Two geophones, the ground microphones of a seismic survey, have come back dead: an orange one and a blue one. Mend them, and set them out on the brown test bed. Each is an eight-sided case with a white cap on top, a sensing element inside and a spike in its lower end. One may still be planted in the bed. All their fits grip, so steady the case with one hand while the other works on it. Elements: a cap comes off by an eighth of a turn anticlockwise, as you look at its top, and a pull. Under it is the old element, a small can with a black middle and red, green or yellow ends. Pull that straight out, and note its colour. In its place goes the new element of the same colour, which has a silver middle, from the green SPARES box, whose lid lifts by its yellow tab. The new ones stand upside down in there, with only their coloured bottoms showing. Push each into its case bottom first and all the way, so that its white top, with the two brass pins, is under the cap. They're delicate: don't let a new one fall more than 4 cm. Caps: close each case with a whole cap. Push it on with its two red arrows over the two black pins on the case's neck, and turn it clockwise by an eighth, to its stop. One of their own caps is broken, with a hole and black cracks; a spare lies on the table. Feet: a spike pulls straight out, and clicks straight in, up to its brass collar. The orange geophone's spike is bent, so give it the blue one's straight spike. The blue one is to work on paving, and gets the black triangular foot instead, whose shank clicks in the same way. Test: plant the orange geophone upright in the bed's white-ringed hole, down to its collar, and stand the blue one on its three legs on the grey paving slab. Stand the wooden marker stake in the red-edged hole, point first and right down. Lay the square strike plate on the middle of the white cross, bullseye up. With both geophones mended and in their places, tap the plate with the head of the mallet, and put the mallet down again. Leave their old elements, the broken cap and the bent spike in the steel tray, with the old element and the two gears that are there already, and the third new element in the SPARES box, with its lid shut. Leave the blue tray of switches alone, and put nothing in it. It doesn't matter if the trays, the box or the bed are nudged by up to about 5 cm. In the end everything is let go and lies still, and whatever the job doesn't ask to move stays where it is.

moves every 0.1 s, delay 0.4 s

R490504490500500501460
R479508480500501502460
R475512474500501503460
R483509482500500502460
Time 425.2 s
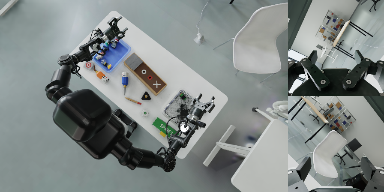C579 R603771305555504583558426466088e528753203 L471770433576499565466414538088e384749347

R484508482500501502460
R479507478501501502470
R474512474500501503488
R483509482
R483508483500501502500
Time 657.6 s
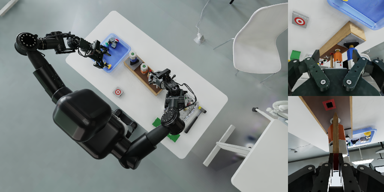C579 R512777343454564562417494445011e533697257 L443778362557582490482501402078e365686348

hold
hold
hold
R501503501500498500490
R501507500499496500490
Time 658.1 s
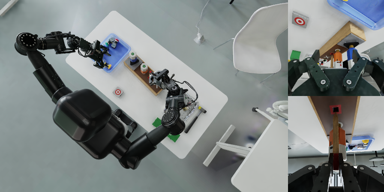C579 R512779343454566560421501438011e533699257 L443778362557582490482501402078e365686348

R499514499499497500490
R498518500
R498520499
R498520499
R499519499
R499517499e502516499
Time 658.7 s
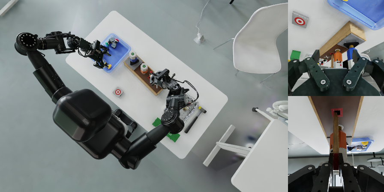C579 R513783343452566558423501436011e533703258 L443778362557582490482501402078e365686348

R499514499e502514498
R500507500
R500505500
R499506500
R499508500
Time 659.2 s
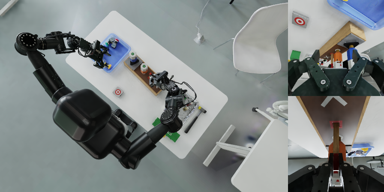C579 R513792343452566558423501436011e533709260 L443778362557582490482501402078e365686348

R499508500
R499508500
R499505500
R499502500
hold
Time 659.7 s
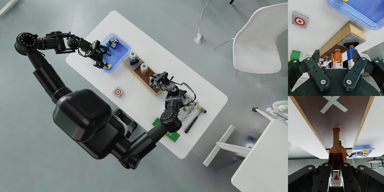C579 R513795343452566558423500436011e533712260 L443778362557582490482501402078e365686348

hold
R499501500500500499540
R499501499500500499540
R499500499500499500540
R500499500500500500540
R500500500500500500533
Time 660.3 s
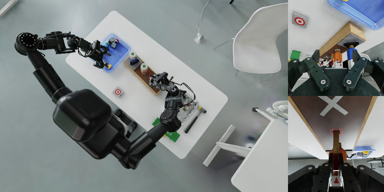C579 R513796343453566558423501436019e532713260 L443778362557582490482501402078e365686348

R499500500500500500519
R501500500500500500506
hold
hold
hold
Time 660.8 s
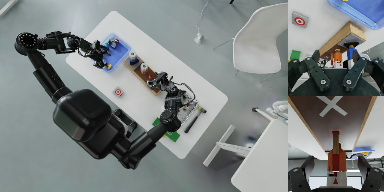C579 R513796343453566558423501436084e533712259 L443778362557582490482501402078e365686348

R498481494
R496463487501498501500
R486471491502497501500
R473490496502497501500
R462500496502496502500
R476499498501497501500
R478504495500497501500
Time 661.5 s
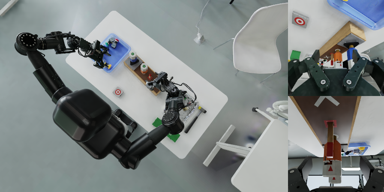C579 R510787340451565558424501435084e534706257 L443778362557582490482501402078e365686348

R473508493501497501500e501506499
R464512488501496502500e501509500
R479507492
R480508491
R475512489501499501500
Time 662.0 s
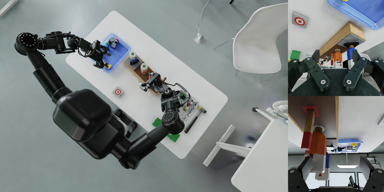C579 R495789338447563556428501430084e534704258 L443778362557582490482501402078e365686348

R467516483500497502500
R480511489
R480511489500498501500
R476514487
R469518481500498501500
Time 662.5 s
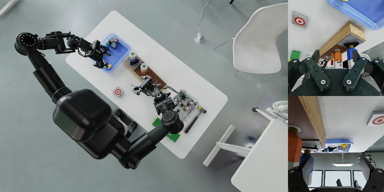C579 R483794332444561556430501428084e533707259 L443778362557582490482501402078e365686348

R481511488
R481512488500498501500
R477515487
R471517482500498501500e497520501
R481511488e500516498
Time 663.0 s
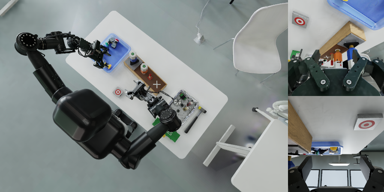C579 R472800326441560554432500427084e532712261 L443778362557582490482501402078e365686348

R485508491499499501500
R486508492
R485508491500499501500
R488508492e500513497
R490506494e501513495
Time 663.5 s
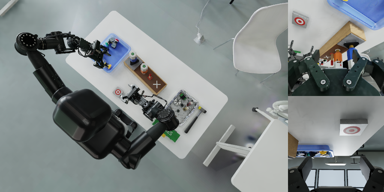C579 R463806321440559554433501425084e531719261 L443778362557582490482501402078e365686348

R493504496
R495503496500499501500
R494503496
R494504496
R494504497
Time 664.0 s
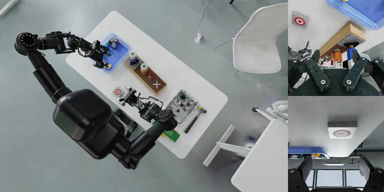C579 R457809318439559554434501425084e530723261 L443778362557582490482501402078e365686348

R496503498e502508495
R498501498e503506495
hold
hold
hold
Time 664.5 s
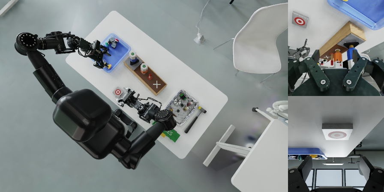C579 R455811316438558553436501424084e529726261 L443778362557582490482501402078e365686348

hold
R495512504
R492521507
R489522506
R493513502
R493510502e497517494
R494511503e497519492
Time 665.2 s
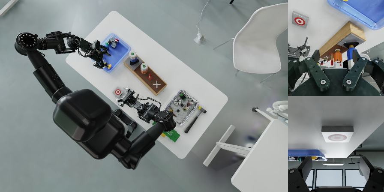C579 R454815318439558553435500424084e528730260 L443778362557582490482501402078e365686348

R496512503
R496510502
R495507502
R495506502
R495506502e497512494
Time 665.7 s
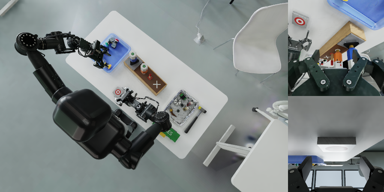C579 R451821320439559553435500424084e525738260 L443778362557582490482501402078e365686348

R495507501e497514492
R498506501
R500503500
hold
hold
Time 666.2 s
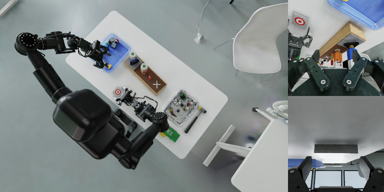C579 R449825321438558553435500424084e523742259 L443778362557582490482501402078e365686348

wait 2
R499500500501500500460
R499500500501500500460
R499500500500500500460
R500500500500500500460
R500500500500500500460
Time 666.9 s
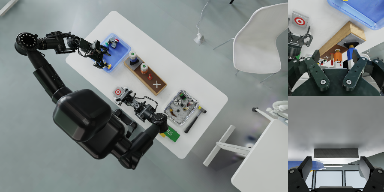C579 R449825321438558553435501424073e522743258 L443778362557582490482501402078e365686348

R500500500500500500460
R501486500
R501472500
R518467505501505500490
R533471508501510500490
